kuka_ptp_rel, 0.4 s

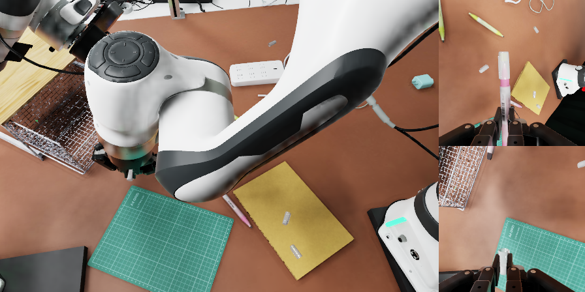R joints 68 14 9 -120 -14 151 97, 155 106 195, 14 27 -95, -15 -95 -29, 13. L joints -85 3 44 -131 -61 127 26, 329 57 247, -30 -64 -71, -30 -64 71, 12. Camera -133 -55 716, 53 -5 -85, -13 -99 -3

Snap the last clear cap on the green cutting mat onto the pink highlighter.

R: PTP_REL {A1 -1.79, A2 -2.36, A3 -1.69, A4 -0.39, A5 2.66, A6 2.56, A7 3.68}
R: GRIP(0.0)
L: GRIP(0.3)
